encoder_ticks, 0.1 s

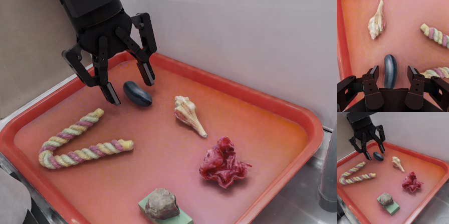R joints -16 6 27 -167 -57 158 116, 271 60 38, -2 -27 -96, -100 8 -1, 52. Camera 72 -393 362, 38 68 -62, 76 -61 -21
1866,2112,2360,149,1404,3851,3371,52

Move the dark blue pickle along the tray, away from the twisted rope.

1861,2141,2347,166,1382,3857,3381,12
